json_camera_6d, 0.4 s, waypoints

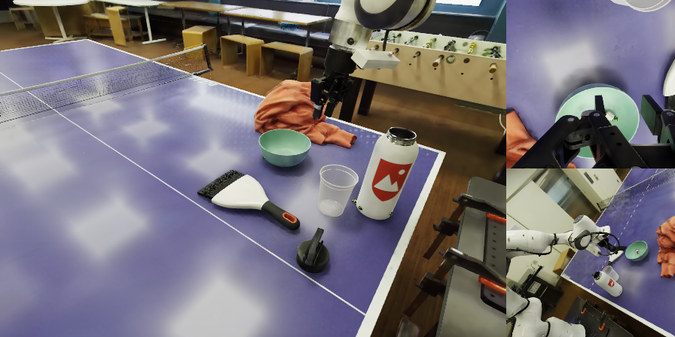R 187 -147 720, -17 82 55, -80 21 -56, 41. Camera 506, 2 -81 -58
{"arm": {"position": [0.187, -0.147, 0.720], "rotation": [0.571, 0.538, -0.619, -0.802, 0.206, -0.561], "gripper": 0.041}}

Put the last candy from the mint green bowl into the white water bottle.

{"arm": {"position": [0.135, -0.145, 0.797], "rotation": [0.933, 0.343, -0.113, -0.276, 0.475, -0.835], "gripper": 0.042}}
